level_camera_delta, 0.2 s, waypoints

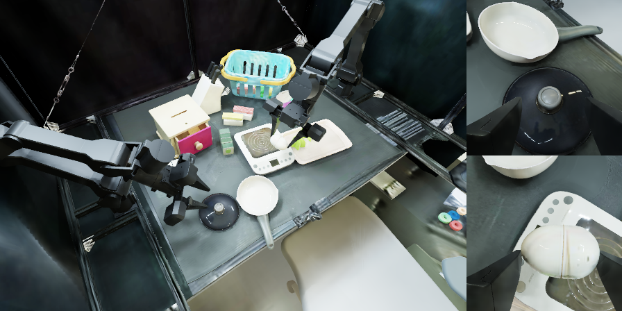R 145 570 525, -38 88 -28, -78 -14 61, 53. L -76 602 346, 78 62 -4, -5 0 -100, 48. Camera 683, 0 78 63, 100 0 0

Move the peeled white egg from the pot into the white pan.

R475506436493528505490 L500500500500500500499
